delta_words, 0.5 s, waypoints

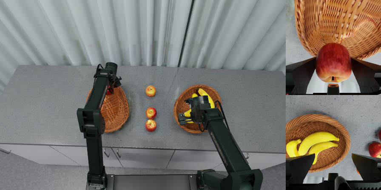R 236 822 388, -5 91 41, -99 0 -12, 83. L -226 848 595, -24 92 31, -79 0 -62, 65. Camera 976, -2 84 55, 100 2 0

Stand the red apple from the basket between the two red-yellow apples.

R right 0 tipaway 0 open 1 L left 2 up 7 near 3 ccw 1 tipleft 1 close 40
